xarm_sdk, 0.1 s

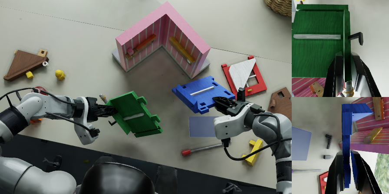R 301 -172 156, 37 66 -65, 65 31 69, 10. L 231 93 88, 21 -71 -67, -16 65 -74, 10. Camera 77 -32 936, 25 5 -97, 20 -98 0
right.set_servo_cartesian([300.7, -171.8, 156.1, 133.5, -18.3, 133.9])
right.set_gripper_position(102)
left.set_servo_cartesian([230.8, 92.6, 87.9, -132.2, 1.1, -164.8])
left.set_gripper_position(102)

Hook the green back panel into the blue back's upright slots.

right.set_servo_cartesian([300.8, -171.7, 156.2, 133.5, -18.5, 133.9])
right.set_gripper_position(0)
left.set_servo_cartesian([245.7, 97.3, 100.5, -133.6, 11.7, -170.0])
left.set_gripper_position(0)
